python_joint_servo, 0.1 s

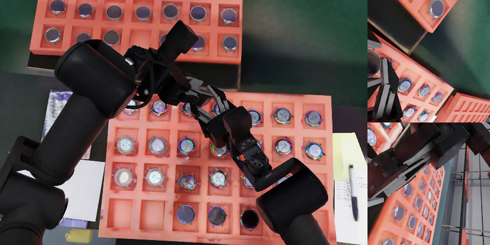R joints -5 -21 30 -117 -19 32 1, 472 7 146, 75 59 -29, 62 -79 0, 42. L joints -41 19 -31 -100 25 84 -40, 482 11 156, 12 -69 -71, -77 -51 37, 42. Camera 212 23 948, 24 2 -97, 10 -99 0
right.servo_j([-0.079, -0.367, 0.526, -2.048, -0.337, 0.561, 0.010])
right.gripper.move(0.042)
left.servo_j([-0.717, 0.332, -0.533, -1.750, 0.439, 1.473, -0.704])
left.gripper.move(0.042)

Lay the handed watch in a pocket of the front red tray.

right.servo_j([-0.079, -0.367, 0.526, -2.050, -0.337, 0.564, 0.010])
right.gripper.move(0.029)
left.servo_j([-0.717, 0.332, -0.533, -1.750, 0.439, 1.473, -0.705])
left.gripper.move(0.031)
